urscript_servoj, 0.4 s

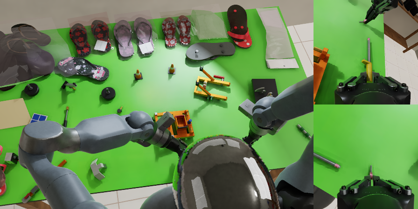R joints -117 -53 32 116 119 -21 9, 293 -324 15, -5 -3 -100, 50 -86 0, 6. L joints -11 -62 84 -90 -81 24 32, 274 -121 16, -38 -70 -61, -82 -5 58, 14. Camera -38 104 1206, 43 -8 -90, -18 -98 0
servoj([-2.0350, -0.9247, 0.5554, 2.0275, 2.0815, -0.3601, 0.1644]) # right
rq_move(241) # right
servoj([-0.1947, -1.0805, 1.4686, -1.5622, -1.4169, 0.4129, 0.5511]) # left
rq_move(221) # left

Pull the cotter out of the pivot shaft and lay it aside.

servoj([-2.0363, -0.9428, 0.5459, 2.0246, 2.0878, -0.3449, 0.1545]) # right
rq_move(255) # right
servoj([-0.1922, -1.0826, 1.4702, -1.5566, -1.4161, 0.4100, 0.5533]) # left
rq_move(255) # left
